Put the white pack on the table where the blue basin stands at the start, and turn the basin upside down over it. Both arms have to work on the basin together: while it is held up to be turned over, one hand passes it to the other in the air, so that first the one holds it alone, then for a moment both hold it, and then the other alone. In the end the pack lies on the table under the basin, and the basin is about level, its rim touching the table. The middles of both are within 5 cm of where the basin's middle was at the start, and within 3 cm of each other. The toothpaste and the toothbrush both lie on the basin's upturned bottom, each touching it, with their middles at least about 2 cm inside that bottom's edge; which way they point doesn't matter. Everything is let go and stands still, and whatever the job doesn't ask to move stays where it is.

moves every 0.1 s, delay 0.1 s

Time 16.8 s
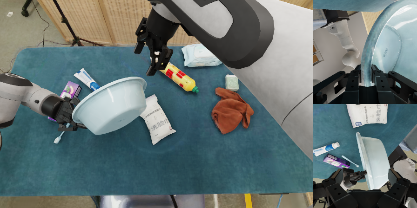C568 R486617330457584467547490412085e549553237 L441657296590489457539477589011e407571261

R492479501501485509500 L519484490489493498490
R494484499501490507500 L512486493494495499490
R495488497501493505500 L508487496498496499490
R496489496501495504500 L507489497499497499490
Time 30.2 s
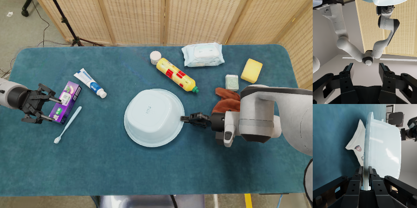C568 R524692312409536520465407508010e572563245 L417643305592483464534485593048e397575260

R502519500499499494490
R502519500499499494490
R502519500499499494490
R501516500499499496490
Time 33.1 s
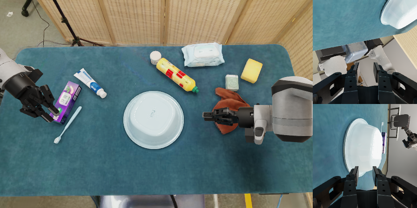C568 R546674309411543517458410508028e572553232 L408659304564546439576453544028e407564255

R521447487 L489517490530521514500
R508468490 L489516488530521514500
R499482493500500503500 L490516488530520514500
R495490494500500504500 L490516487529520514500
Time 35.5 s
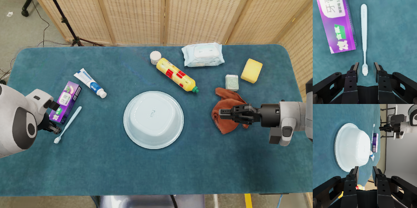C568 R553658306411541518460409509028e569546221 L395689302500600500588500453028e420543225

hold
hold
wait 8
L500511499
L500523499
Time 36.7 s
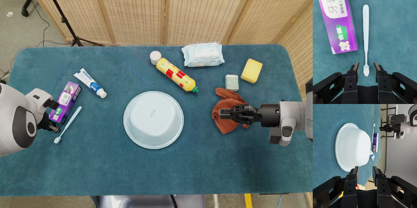C568 R553658306411541518460409509028e569546221 L395689302500600500588500453028e420543227

L500537499500499500500
L499548500
L500547500
L500542501
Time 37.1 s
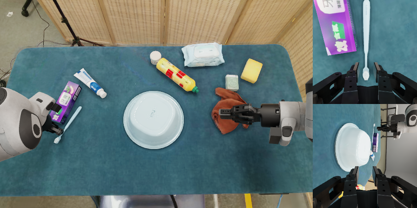C568 R553658306411541518460409509028e569546221 L395698301500600500589500455028e419546233

L500527504
L499515506
L498507507
L498503506
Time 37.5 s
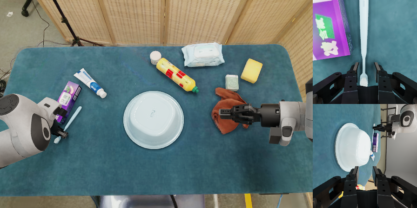C568 R553658306411541518460409509028e569546221 L395705301500600499589500455028e418550240

L498502505
L498502504
L498503503
L498503502
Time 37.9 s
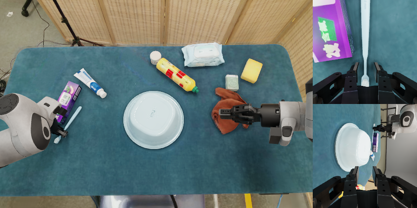C568 R553658306411541518460409509028e569546221 L395705302500600500589500454028e418550240

L499502501
hold
hold
hold
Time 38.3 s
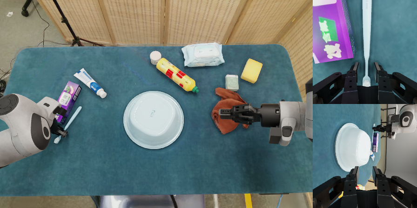C568 R553658306411541518460409509028e569546221 L395705302500600500589500454028e417550241

hold
hold
L500499500500500500472
L500499500500500500472
L500500500500500500475
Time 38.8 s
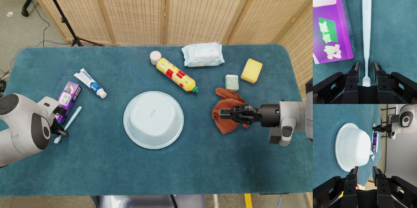C568 R553658306411541518460409509028e569546221 L395705302500600500589500454015e417550241

L500500499500500500484
L500500499500500500488
L500500499500500500488
L500500499500500500488
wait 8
L500493499
L500487499
L500469499
L500451499
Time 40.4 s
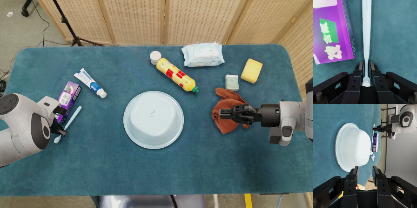C568 R553658306411541518460409509028e569546221 L395704303500600501589500454012e418549238

L505428497499502500490
L511412497499503500490
L535417497499512500490
L556428497500521501490
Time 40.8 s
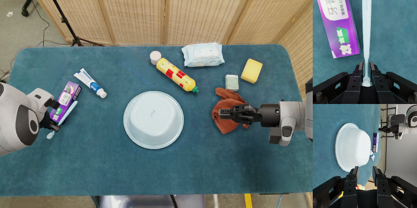C568 R553658306411541518460409509028e569546221 L396685305501600501586500449012e420543226

L575454497499528501490
L584476496499534501490
L579491495498533501490
L569497496498531502490
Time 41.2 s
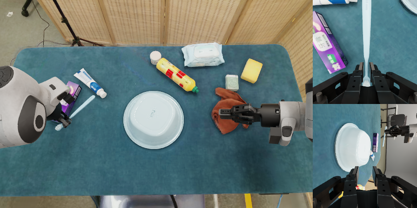C568 R553658306411541518460409509028e569546221 L416674307501600502570501429012e424540214

L551498496498525501490
L536498497498519501490
L519498497498512501490
L508498498498506501490
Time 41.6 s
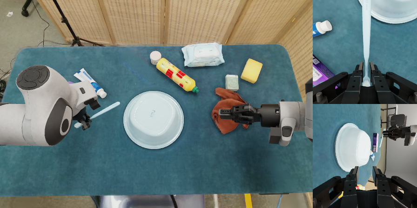C568 R553658306411541518460409509028e569546221 L433674307501600502550501414012e427539214

L502498498498503501490
L500498498
L500498498
L500498498
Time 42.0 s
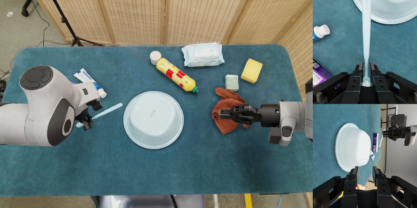C568 R553658306411541518460409509028e569546221 L434674307501600502547501412012e427539214

L500497499
L501497500
L500497501
L500498501
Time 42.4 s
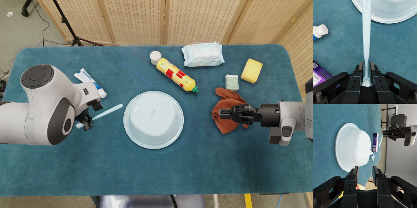C568 R553658306411541518460409509028e569546221 L434674306501600500547500412012e427539214

hold
hold
hold
hold
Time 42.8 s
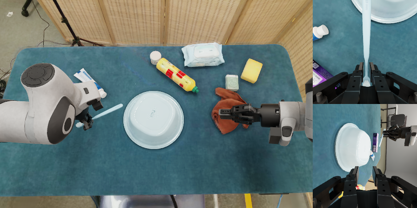C568 R553658306411541518460409509028e569546221 L434674306500600500546500411012e427539214

hold
hold
L512500501500504500490
L523500502500510500490
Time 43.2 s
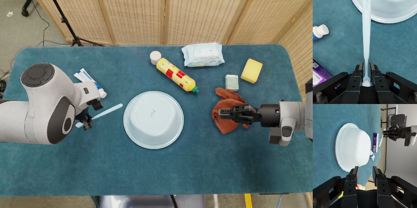C568 R553658306411541518460409509028e569546221 L434674306500600500546500411012e428539214

L546500504500520500490
L564500507500529500490
L578501509500535500490
L584503511499538500490
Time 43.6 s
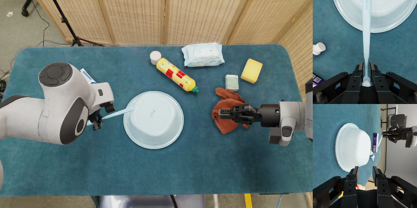C568 R553658306411541518460409509028e569546221 L447673307500600501530501405012e429540214

L583506512499539500490
L580508514498539500490
L563519513498532500490
L549530513498525500490
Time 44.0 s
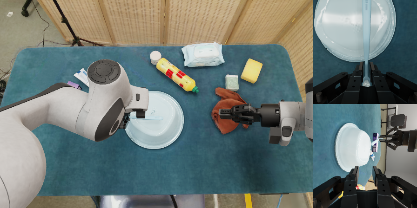C568 R553658306411541518460409508028e569546221 L475672309499600501489501401012e435542220

L527536510498516499490
L514538510499510499490
L506528509500506498490
L504517508501504498490
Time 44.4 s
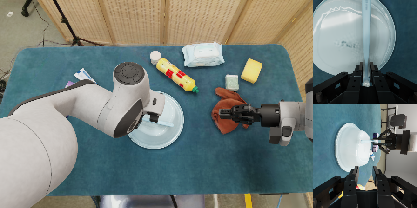C568 R553658306411541518460409508028e569546221 L481680309498600499478499402012e439544228

L503508508501503498490
L502503508502503498490
L502502507502503498490
L502503506501503498490
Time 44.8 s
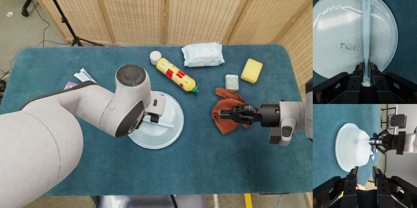C568 R553658306411541518460409508028e569546221 L481683310498600499477499403012e440546230

L501503505
L500504504
L501503502
L502502501
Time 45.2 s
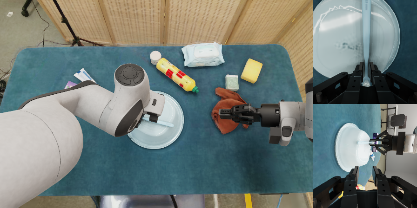C568 R553658306411541518460409508028e569546221 L481683311499600500475500403012e440546231

L503500499
L503499499
L502499499
hold
